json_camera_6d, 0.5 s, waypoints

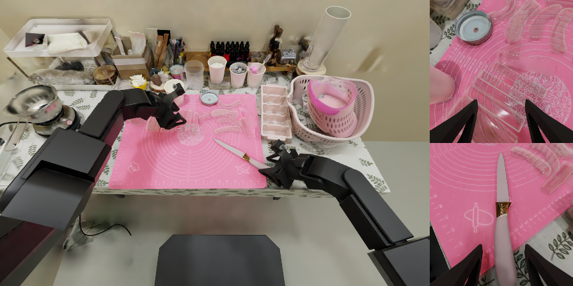R 162 72 608, -59 -1 81, 58 -70 41, 50. L -125 -98 682, 52 9 85, 48 79 -38, 58. Base. Camera 594, 0 -50 -87
{"right": {"position": [0.162, 0.072, 0.608], "rotation": [-0.562, -0.710, -0.425, 0.578, -0.704, 0.412], "gripper": 0.050}, "left": {"position": [-0.125, -0.098, 0.682], "rotation": [0.703, -0.607, -0.370, 0.484, 0.790, -0.377], "gripper": 0.058}, "base": [0.000, 0.000, 0.000]}

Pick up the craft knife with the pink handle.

{"right": {"position": [0.160, 0.076, 0.618], "rotation": [-0.563, -0.710, -0.423, 0.578, -0.704, 0.412], "gripper": 0.050}, "left": {"position": [-0.125, -0.095, 0.690], "rotation": [0.706, -0.604, -0.369, 0.481, 0.792, -0.375], "gripper": 0.058}, "base": [0.000, 0.000, 0.000]}
